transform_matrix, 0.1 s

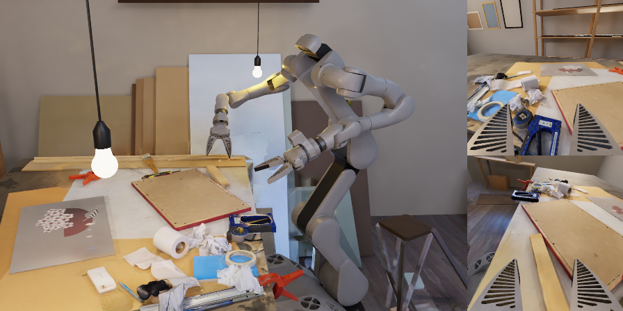R 340 -282 104, 31 73 -61, 95 -29 12, 103. L 339 259 207, 93 0 -37, -1 -100 -1, 119. Camera 982 1685 855, -32 -88 -34, -94 34 0
right matrix: 0.089 0.948 0.306 0.340 0.612 -0.295 0.734 -0.282 0.786 0.122 -0.607 0.104; gripper: 0.103
left matrix: 0.371 -0.009 0.929 0.339 -0.016 -1.000 -0.004 0.259 0.929 -0.014 -0.371 0.207; gripper: 0.119

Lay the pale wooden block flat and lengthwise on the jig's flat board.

right matrix: 0.054 0.964 0.259 0.341 0.625 -0.235 0.745 -0.283 0.779 0.121 -0.615 0.100; gripper: 0.105
